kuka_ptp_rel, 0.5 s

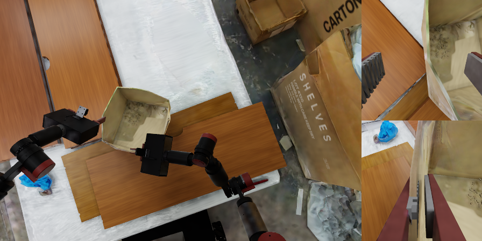R joints 131 -87 -103 -101 52 94 -27, 398 -46 251, 33 75 -57, 91 -41 0, 4. L joints -27 85 23 -72 -118 50 -23, 555 51 315, 32 -40 -86, -64 -76 12, 67. Camera 326 -212 1191, 14 -4 -99, -28 -96 0

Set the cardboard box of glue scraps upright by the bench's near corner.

R: PTP_REL {A1 0.04, A2 -0.05, A3 -0.11, A4 0.01, A5 0.00, A6 0.06, A7 0.01}
R: GRIP(0.0)
L: PTP_REL {A1 3.24, A2 2.62, A3 1.04, A4 4.07, A5 0.37, A6 -1.48, A7 1.46}
L: GRIP(53.2)
